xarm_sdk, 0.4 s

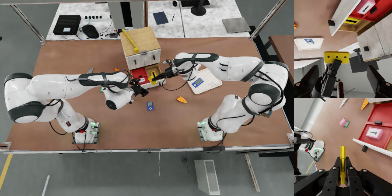R 300 -50 267, -4 82 -57, 56 -45 -69, 11. L 246 24 291, 68 -51 -53, 68 70 21, 88. Camera -274 -8 1192, 41 1 -91, -1 -100 -2
right.set_servo_cartesian([300.4, -49.6, 267.3, -129.8, -26.3, 23.2])
right.set_gripper_position(111)
left.set_servo_cartesian([246.0, 23.8, 291.3, 158.0, 55.2, 117.2])
left.set_gripper_position(850)

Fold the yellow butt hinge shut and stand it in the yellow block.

right.set_servo_cartesian([370.0, -48.2, 234.5, -144.4, -25.5, 22.7])
right.set_gripper_position(0)
left.set_servo_cartesian([255.0, 74.0, 263.2, 157.2, 56.7, 131.2])
